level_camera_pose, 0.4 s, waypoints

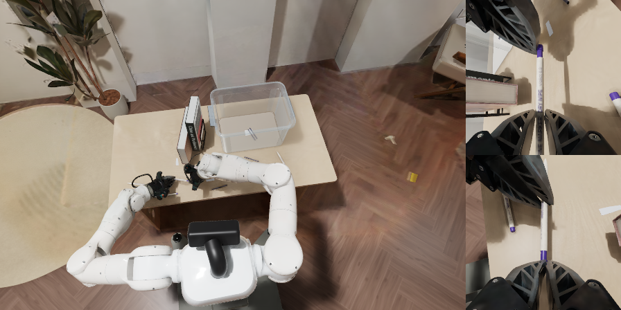R -221 1291 549, -51 85 8, 15 0 99, 6. L -310 1296 558, 54 58 61, -11 77 -63, 9. Camera 1360, 0 88 47, 100 0 0
R445823387449585508515500599006 L422824389554558561489577437009

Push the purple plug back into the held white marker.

R441823388448585508515500599000 L422824389554558561489577437000
